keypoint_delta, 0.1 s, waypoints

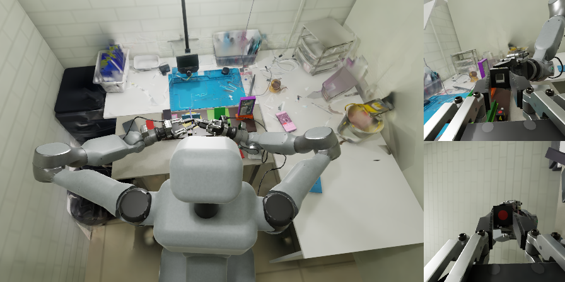R -56 944 647, -95 -29 16, -29 96 2, 27. L -66 944 645, 94 -6 33, 34 13 -93, 24. Camera 1140, 1 87 50, 100 -1 0

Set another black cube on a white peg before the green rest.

R500500500492526500508473499 L501500500491497522507503477
